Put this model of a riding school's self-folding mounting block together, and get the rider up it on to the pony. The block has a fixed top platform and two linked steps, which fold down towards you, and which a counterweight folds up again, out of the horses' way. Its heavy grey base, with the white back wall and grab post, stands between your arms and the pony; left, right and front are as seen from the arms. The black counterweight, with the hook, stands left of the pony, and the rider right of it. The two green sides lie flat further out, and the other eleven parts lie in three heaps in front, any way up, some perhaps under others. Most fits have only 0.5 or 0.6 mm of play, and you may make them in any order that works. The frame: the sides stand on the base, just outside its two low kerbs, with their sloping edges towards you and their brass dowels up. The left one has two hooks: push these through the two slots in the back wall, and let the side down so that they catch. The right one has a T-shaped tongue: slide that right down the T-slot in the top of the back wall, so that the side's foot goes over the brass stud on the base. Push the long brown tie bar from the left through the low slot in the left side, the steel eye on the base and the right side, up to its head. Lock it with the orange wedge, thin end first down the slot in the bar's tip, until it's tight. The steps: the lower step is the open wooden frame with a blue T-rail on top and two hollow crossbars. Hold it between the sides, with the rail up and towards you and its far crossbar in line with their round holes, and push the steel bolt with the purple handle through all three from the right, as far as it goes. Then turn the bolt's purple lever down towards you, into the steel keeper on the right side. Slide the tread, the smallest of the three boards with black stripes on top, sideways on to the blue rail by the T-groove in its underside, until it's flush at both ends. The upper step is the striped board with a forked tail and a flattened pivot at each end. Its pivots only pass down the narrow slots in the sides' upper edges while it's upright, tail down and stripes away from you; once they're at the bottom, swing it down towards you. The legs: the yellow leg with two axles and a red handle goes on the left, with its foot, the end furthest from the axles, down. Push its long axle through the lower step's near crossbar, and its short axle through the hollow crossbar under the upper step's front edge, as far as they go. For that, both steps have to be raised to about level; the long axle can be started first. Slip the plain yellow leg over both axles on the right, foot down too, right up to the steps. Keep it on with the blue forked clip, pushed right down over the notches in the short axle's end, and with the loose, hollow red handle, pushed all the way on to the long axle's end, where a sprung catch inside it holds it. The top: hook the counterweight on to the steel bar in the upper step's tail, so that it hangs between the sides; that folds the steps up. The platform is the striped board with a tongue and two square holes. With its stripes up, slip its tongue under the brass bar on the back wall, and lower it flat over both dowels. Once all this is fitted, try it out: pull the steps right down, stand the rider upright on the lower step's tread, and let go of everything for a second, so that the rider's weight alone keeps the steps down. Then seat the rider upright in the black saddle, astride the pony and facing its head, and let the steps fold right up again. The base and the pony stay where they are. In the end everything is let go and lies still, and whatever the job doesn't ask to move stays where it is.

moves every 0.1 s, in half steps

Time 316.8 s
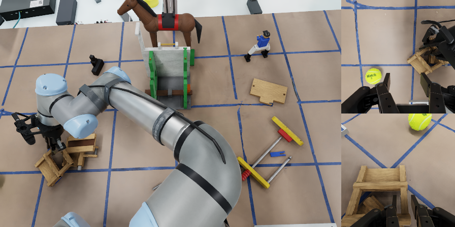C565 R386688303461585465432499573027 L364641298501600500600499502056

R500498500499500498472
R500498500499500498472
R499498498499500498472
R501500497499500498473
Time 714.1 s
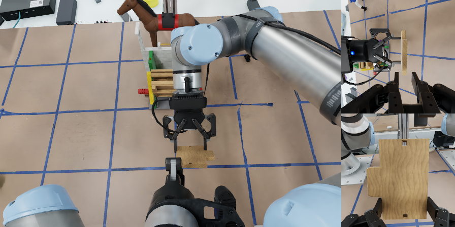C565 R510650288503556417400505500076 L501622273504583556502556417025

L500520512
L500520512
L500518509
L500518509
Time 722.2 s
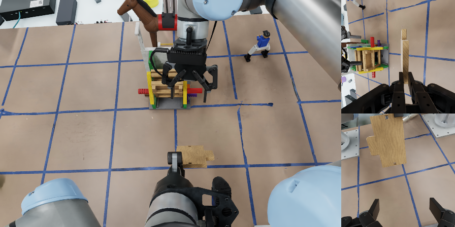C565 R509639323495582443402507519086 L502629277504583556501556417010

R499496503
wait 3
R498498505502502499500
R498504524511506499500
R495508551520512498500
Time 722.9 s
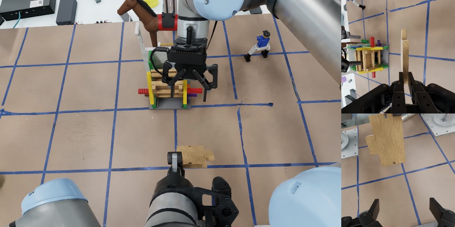C565 R509639324494583444402506520086 L502629277504583556501556417010

R494512586533518497500
R492514620544526496500
R492508649555534496500
R493498674564542499500
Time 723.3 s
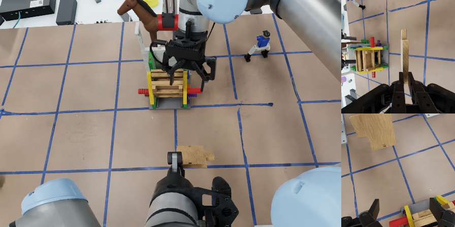C565 R508641337490591460405503531086 L502629277504583556501556417010

R494484692569548500500
R496468700571552504500
R498452699571552508500
R502440690569552512500
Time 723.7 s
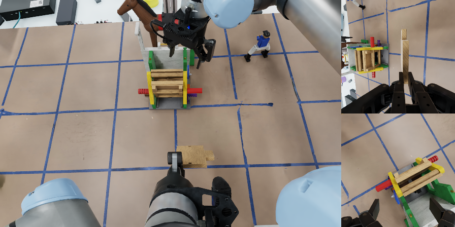C565 R507639360484598490413491549086 L502629277504583556501556417010

R506430673565548514500
R507428650558544513500
R509432621548536512500
R506446588535528510500
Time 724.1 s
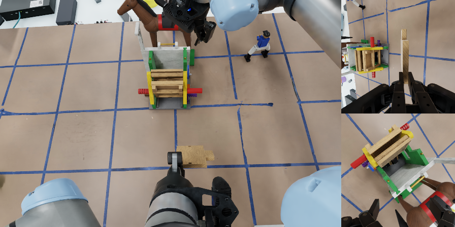C565 R508631379480596518424473559086 L502629277504583556501556417010

R505462557523518508500
R504478532514510504500
R502488515506506503500
R501494506
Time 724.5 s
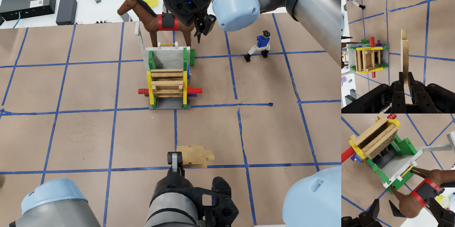C565 R508627384479594526428467562086 L502629277504583556501556417010

R502496503
R501498502
hold
L496496514497498502490
L487484554488498507490
L467466608477498513490
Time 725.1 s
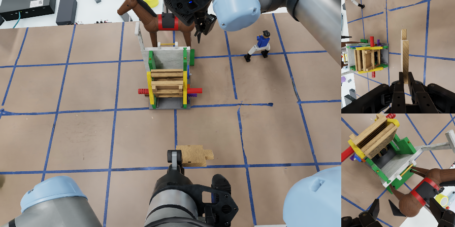C565 R508627385479594526429467562086 L501628279503584555501555416010

L436442667466498517490
L401422710454498517490
L410434675461498513490
L381424680458498507490
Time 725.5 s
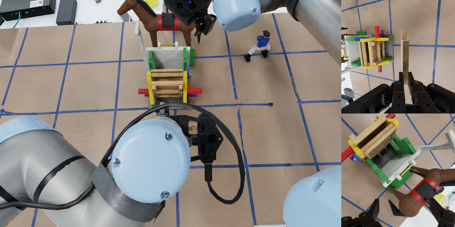C565 R508627385479594526429466562086 L492621300497591541498541409010

L364418671460498502490
L355416658461498497490
L372426627468498495490
L407448587478500494490
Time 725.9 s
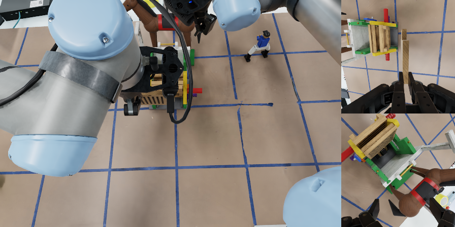C565 R508627385479594526429466562086 L477612319496597526499526403010

L442466551486500496490
L469482527494500497490
L485490513
L492494507
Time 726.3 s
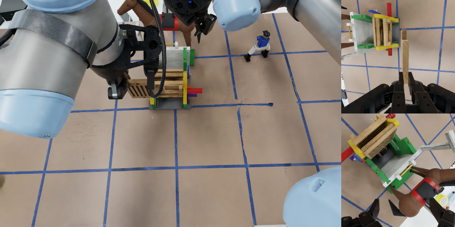C565 R508627385479594526429466562086 L472609323498598522499522402010

L497496502
L498498501
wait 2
L500504500497500499490
L504520495489498497490
L511544487476498490490
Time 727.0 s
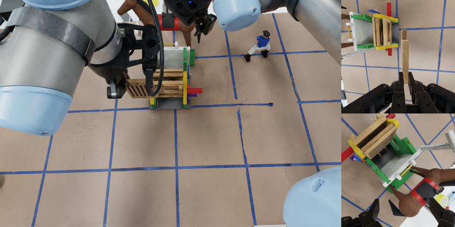C565 R508627385479594526429466562086 L471610323498598520500520402010

L519570478459494484490
L529594465442490475490
L536608454427484468490
L545610445413476460490
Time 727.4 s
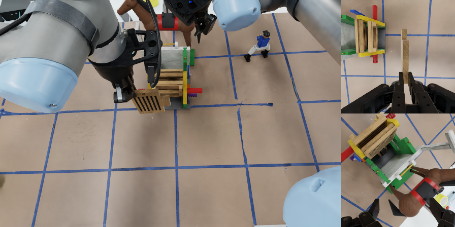C565 R508627385479594526429466562086 L474620319507600499504499400010

L553602443403468449490
L562586447394456443490
L568562462388444437490
L571536487385432434490
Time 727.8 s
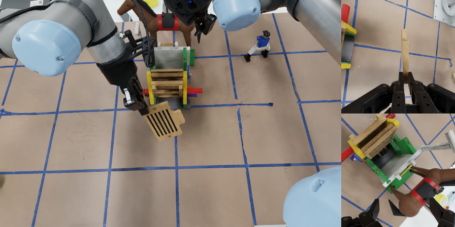C565 R508627385479594526429466562086 L481632313532586461514455412010

L568512523384422432490
L560494565385412434490
L545484608387404438490
L525484646391398442490
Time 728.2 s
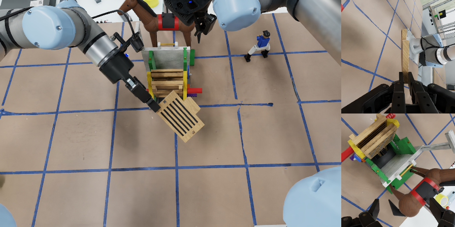C565 R508627385479594526429466562086 L489632317568548445520416450010

L502492678395396449490
L481504699404398456490
L459520704411404465490
L446534698421412474490
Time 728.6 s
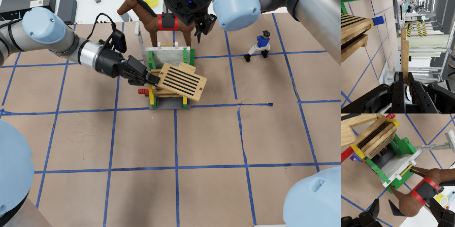C565 R508627385479594526429466562086 L488632339593513467513401496010

L439544677431424479490
L440546646445438485490
L453538607460456490490
L468528569474472494490
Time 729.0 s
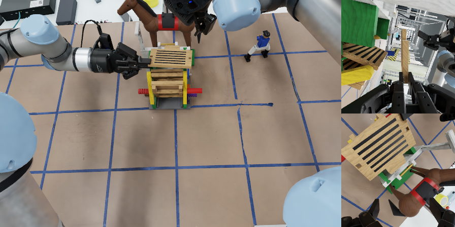C565 R508627385479594526429466562086 L482636357600501492503403523010

L480518539485484497490
L490510519492492498490
L494506510
L498502504
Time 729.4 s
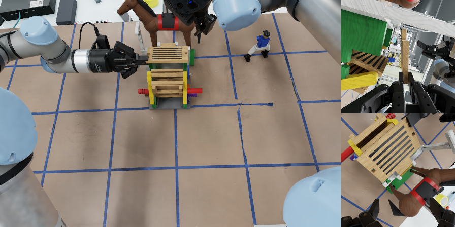C565 R508627385479594526429466562086 L480638361600500497501404528010

hold
hold
hold
L500506500
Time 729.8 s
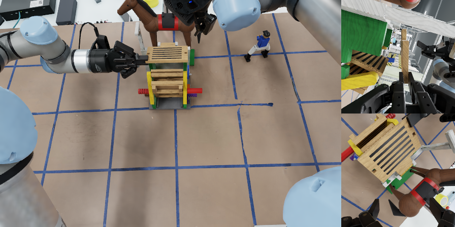C565 R508627385479594526429466562086 L480638361600500497500404528010

L499512503503500501490
L499514503
L499516503
L498516501
L500516500
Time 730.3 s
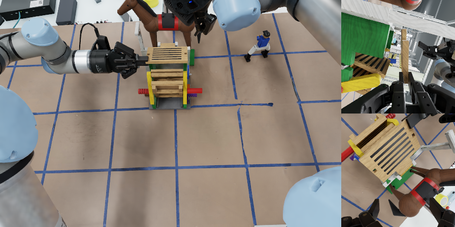C565 R508627385479594526429466562086 L480640362600500497501404526010

L500516500
L500514500503500501490
L500514500
L500512500
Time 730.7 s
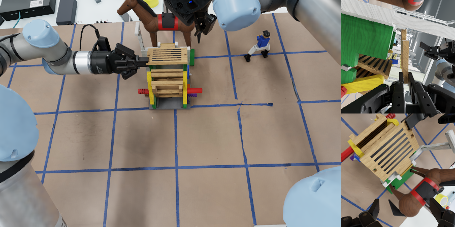C565 R508627385479594526429466562086 L480641362600500497501403525010

L500510500
L500510500
L500510500
L500510500
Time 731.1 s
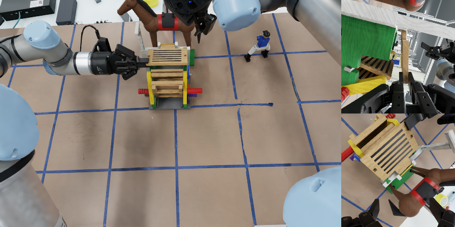C565 R508627385479594526429466562086 L480642362600500497501403525010

L500508500
L500508500502500499490
L499508498
L499508498
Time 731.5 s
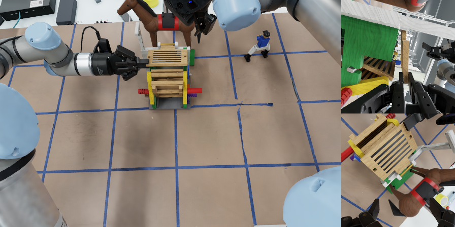C565 R508627385479594526429466562086 L480643362600500497501403525010

L499506498503500501490
L499506498
L499506498
hold
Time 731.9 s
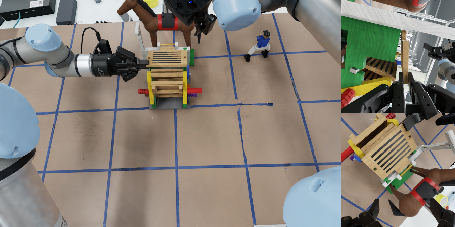C565 R508627385479594526429466562086 L479645362600500498501403524010

hold
hold
hold
hold
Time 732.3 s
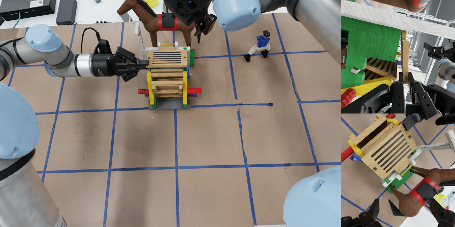C565 R508627385479594526429466562086 L479645362600500498501403524010

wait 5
L501500502502500499490
hold
L501502502
L501504502
L501506502503500501490
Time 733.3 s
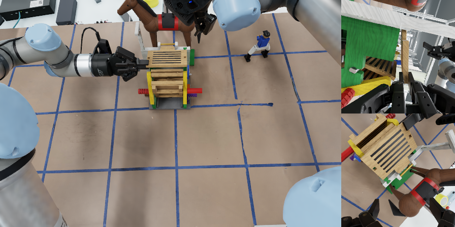C565 R508627385479594526429466562086 L479644362600500497501403523010

L501508502
L501508502
L502508499
L502506499
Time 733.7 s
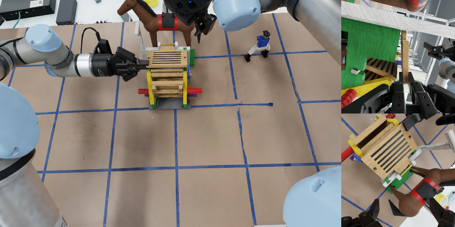C565 R508627385479594526429466562086 L479645362600501497501402522010

L502506499502500499490
L502504499
hold
L501504502
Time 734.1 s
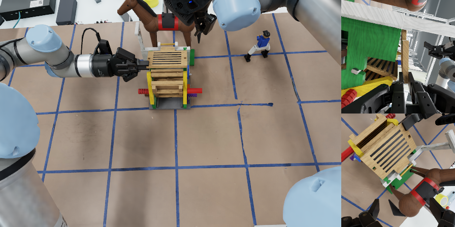C565 R508627385479594526429466562086 L479645361600500497501402521010

L500506504503500501490
L500506504
L500506504504500500490
L500506504
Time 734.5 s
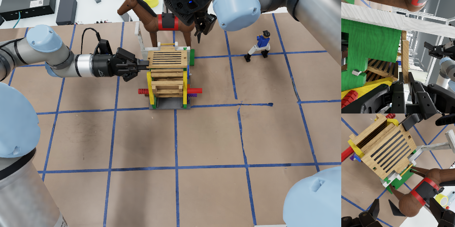C565 R508627385479594526429466562086 L479646362600500497501402520010

L500504504
L501504506504500500490
L501504506
L501504506
